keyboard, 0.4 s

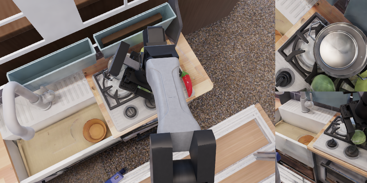R 31 712 210, -35 93 10, 31 2 95, 68. Camera 746, 1 97 25, 100 -1 0

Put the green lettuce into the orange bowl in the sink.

> x68
